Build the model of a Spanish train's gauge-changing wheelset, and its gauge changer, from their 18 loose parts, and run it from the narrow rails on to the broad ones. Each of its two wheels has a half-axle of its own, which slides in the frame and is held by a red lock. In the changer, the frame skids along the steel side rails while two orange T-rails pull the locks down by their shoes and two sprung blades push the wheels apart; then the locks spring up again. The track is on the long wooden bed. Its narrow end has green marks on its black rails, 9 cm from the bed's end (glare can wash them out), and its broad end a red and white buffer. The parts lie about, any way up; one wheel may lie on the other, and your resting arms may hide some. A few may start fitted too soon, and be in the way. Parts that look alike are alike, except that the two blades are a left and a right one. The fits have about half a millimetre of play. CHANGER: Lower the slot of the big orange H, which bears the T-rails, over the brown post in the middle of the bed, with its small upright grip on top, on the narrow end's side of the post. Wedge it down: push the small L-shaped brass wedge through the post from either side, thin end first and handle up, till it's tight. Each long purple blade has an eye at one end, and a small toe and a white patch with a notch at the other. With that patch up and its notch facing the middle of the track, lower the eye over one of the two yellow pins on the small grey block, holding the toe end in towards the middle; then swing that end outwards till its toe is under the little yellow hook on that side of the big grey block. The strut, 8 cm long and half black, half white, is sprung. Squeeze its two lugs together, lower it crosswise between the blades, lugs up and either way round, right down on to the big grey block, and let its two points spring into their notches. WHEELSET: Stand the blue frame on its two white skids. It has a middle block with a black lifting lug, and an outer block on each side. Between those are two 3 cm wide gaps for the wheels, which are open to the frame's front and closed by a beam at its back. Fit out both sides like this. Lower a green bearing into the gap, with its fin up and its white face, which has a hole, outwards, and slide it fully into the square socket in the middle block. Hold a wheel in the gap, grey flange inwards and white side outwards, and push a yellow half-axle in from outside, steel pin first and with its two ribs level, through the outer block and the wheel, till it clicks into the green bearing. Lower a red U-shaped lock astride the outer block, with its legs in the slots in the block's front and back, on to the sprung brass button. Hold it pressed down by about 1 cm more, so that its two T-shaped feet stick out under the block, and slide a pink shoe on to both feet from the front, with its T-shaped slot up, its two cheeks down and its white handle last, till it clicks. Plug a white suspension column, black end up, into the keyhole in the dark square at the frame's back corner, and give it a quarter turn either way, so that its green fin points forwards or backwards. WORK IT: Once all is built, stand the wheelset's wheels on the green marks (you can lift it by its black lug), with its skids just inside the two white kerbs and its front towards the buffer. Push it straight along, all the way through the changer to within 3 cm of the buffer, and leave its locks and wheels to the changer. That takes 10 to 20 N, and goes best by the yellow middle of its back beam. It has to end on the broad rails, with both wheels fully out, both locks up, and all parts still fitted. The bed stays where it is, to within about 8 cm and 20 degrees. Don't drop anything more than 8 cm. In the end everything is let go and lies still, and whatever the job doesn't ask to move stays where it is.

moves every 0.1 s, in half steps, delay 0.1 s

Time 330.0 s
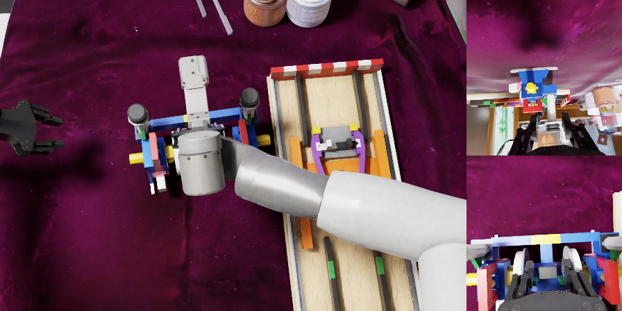C571 R486750345492586550599501515032e564676283 L428739339571570511484500599033e387656262

R500500500500500500474
R500500498500500500477
R502500498500500500477
R502500500500500500477
R500488500
R500478500
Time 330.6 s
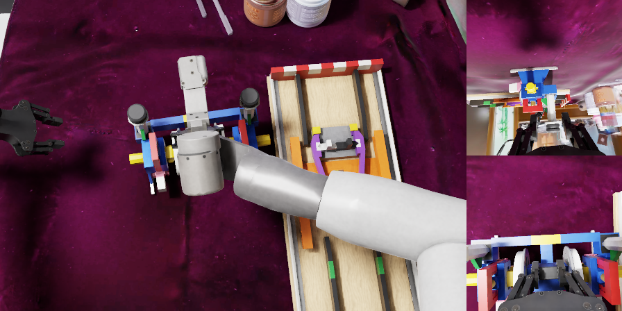C571 R486750345492586550599501515024e564675283 L428739339571570511484500599033e387656262

R500480500
R498472506
R497468508
R497466508
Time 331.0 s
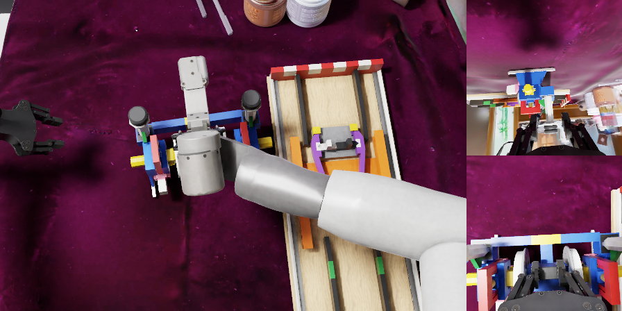C571 R486748344493587549599500515024e565675283 L428739339571570511484500599033e387656262

R496470506
R496472506
R497470508
R497470508
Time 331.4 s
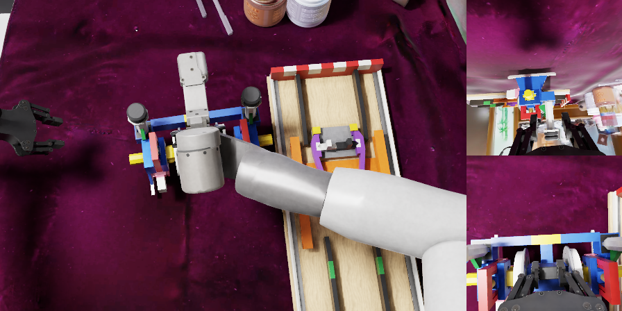C571 R486745344493587549599500515024e565673284 L428739339571570511484500599033e387656262

R497476508
R496482506
R496486506
R496486506
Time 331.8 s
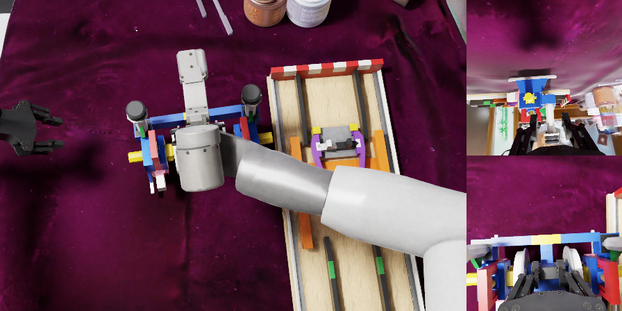C571 R486743344493587549599500515024e566672284 L428739339571570511484500599033e387656262

R497486508
R497486508
R496486506
R496486506
R506476498502486502490
R515466489502472502490
R527464486504464502490
R529468484504462500490
R531472478502462500490
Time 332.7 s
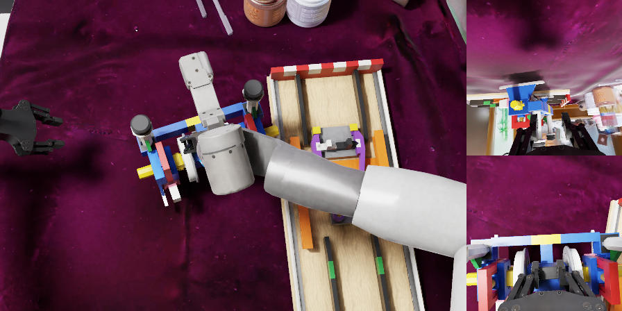C571 R490740340482587546594501535024e576669283 L428739339571570511484500599033e387656262

R529472478504462502490
R531472480504462502490
R531474480502462502490
R531476480502462502490e555486475
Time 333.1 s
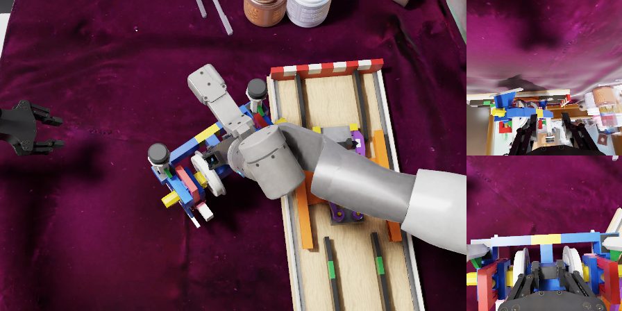C571 R496738334470587538579501561024e589665279 L428739339571570511484500599033e387656262

R531476480504464502490e551486475
R529478478504464502490
R527478478502462502490
R531480480502462502490
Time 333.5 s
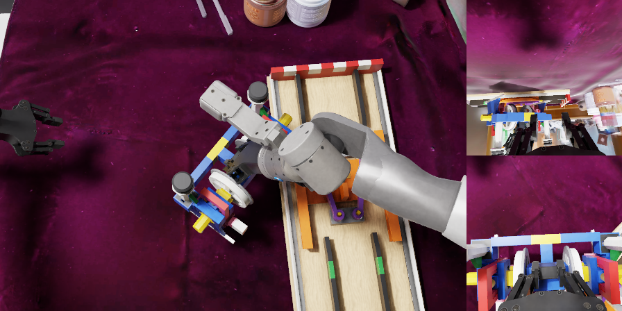C571 R503736328460587528559501581024e599661274 L428739339571570511484500599033e387656262

R531482480504464502490
R531482480504464502490
R529482478502462502490
R529482480504462502490
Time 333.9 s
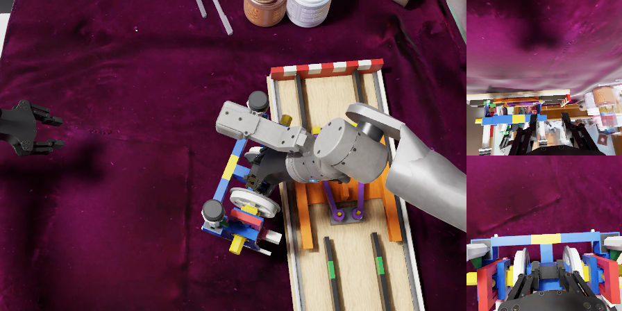C571 R509735321453587515533502594024e604655270 L428739339571570511484500599033e387656262

R531484482504462502490
R531486482502462502490
R531488480502462502490
R531488480504462502490
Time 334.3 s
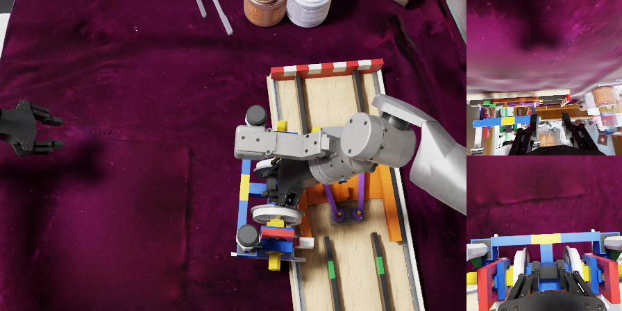C571 R516735315450587501504502600024e607649268 L428739339571570511484500599033e387656262

R531488480504464502490e511496489
R531488480502464502490e509502491
R527488478502462502490
R527488478502462502490
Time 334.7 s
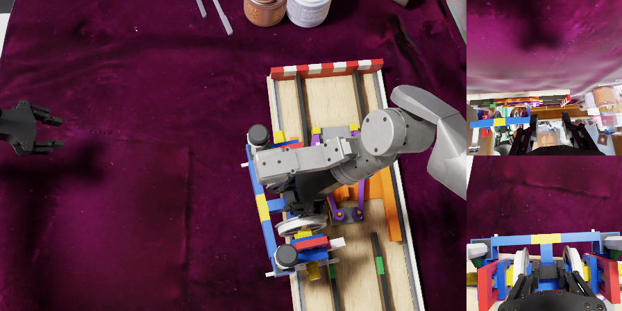C571 R523734309452587487476501597024e609648266 L428739339571570511484500599033e387656262

R529490478502462502490
R529490478502462502490
R529490478502462502490
R529492478502462502490
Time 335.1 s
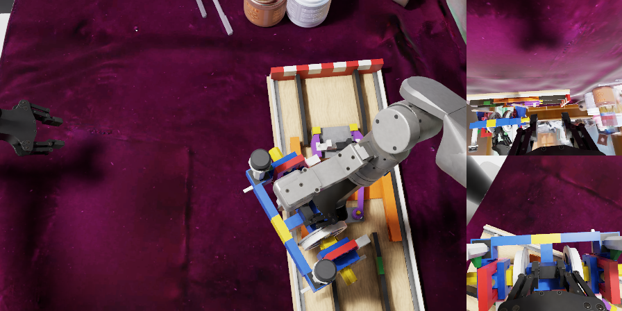C571 R530734303457587474450501586024e609647266 L428739339571570511484500599033e387656262

R529492478500462502490
R527492476500462502490
R527492476502462502490
R528492474502462502490e488472507
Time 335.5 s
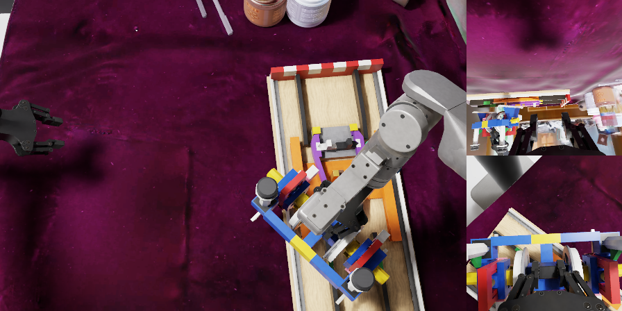C571 R537734297466586463427501569024e608647267 L428739339571570511484500599033e387656262

R529492476502462502490e485464509
R529490478502462500490
R531492476502460500490
R530494474500460502490
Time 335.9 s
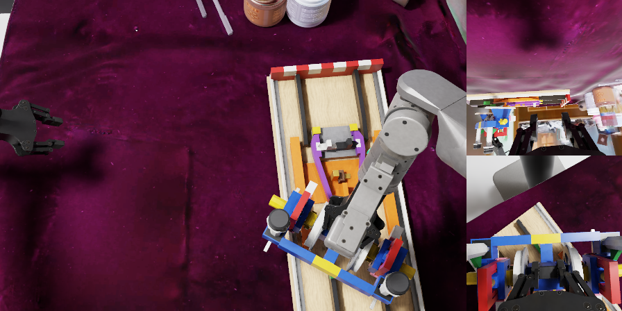C571 R544734292478587455411501545024e606642268 L428739339571570511484500599033e387656262

R526494472500460502490e486472505
R526496472502460502490e484466505
R528496474502462500490
R529504476500462500490
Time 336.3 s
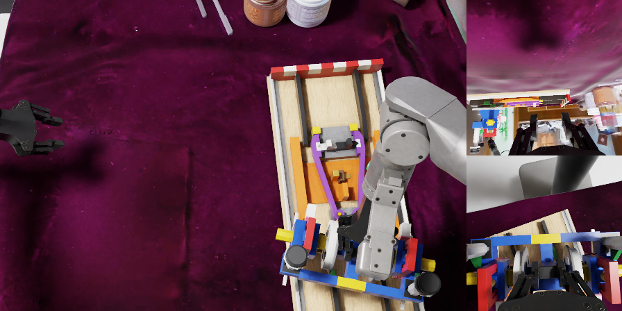C571 R550734286492587451402501518024e604639269 L428739339571570511484500599033e387656262

R523508479500464502490
R511506483500476502490e484478507
R501510492500488502490e479476509
R500512500500494500490
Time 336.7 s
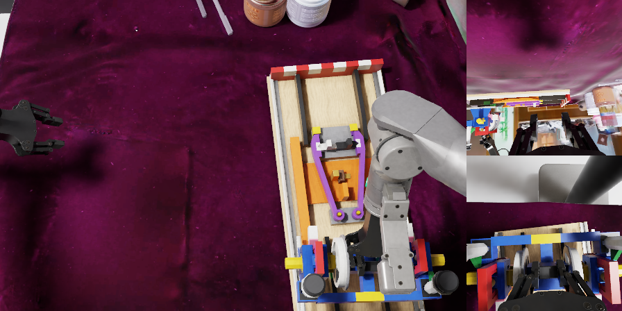C571 R555736282502586450400500497024e603638270 L428739339571570511484500599033e387656262

R500514502500496500490
R496512500
R496510500500496502490
R494510500e490498507
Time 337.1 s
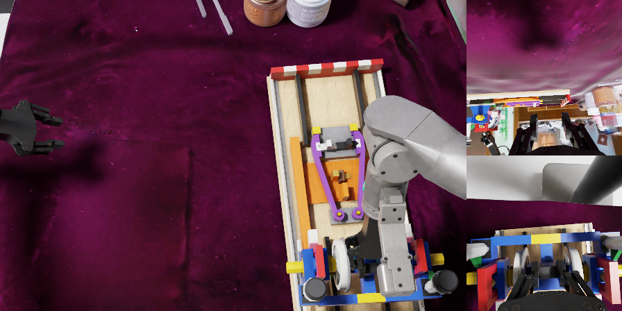C571 R556739281504586450400501494024e601637271 L428739339571570511484500599033e387656262

R494510500500496502490e490498507
R498506500
hold
R494498500
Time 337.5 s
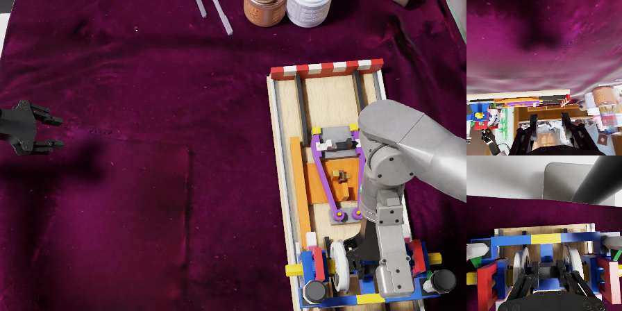C571 R556742281505586450400501492024e599638272 L428739339571570511484500599033e387656262

R494496502
R496496502
R496496502
R496496502
R496496502
R496496502
R496502502
R498508504
R500510502
R502510502
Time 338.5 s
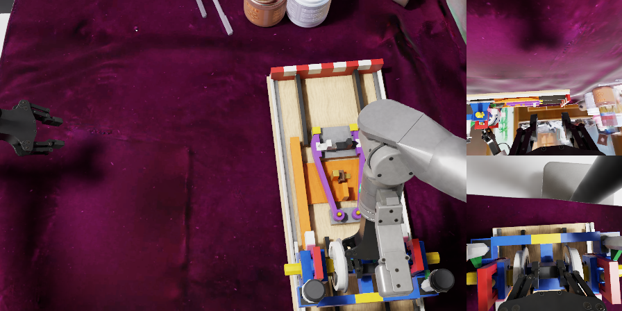C571 R555742282504586450400501492024e599639272 L428739339571570511484500599033e387656262

R500512502500498502490
R500510502
R498508498
R500510500
